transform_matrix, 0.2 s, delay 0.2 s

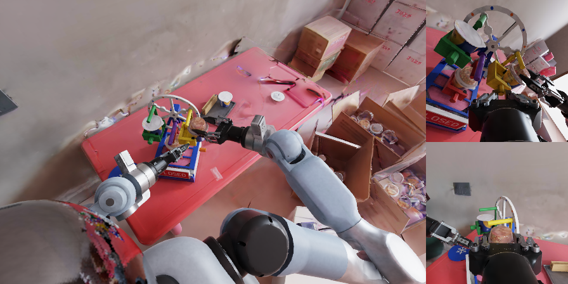R 391 -344 270, 87 42 -25, 43 -90 0, 55. L 375 -276 217, 31 -86 -40, -49 -51 71, 16. Camera -22 -100 883, 44 -33 -83, -59 -81 0
right matrix: 0.226 0.432 0.873 0.391 0.106 -0.902 0.419 -0.344 0.968 -0.002 -0.249 0.270; gripper: 0.055
left matrix: 0.812 -0.492 0.314 0.375 0.025 -0.509 -0.860 -0.276 0.583 0.706 -0.401 0.217; gripper: 0.016

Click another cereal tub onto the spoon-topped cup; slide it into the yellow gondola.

right matrix: 0.226 0.436 0.871 0.398 0.105 -0.900 0.423 -0.333 0.969 -0.004 -0.249 0.269; gripper: 0.014
left gripper: 0.000
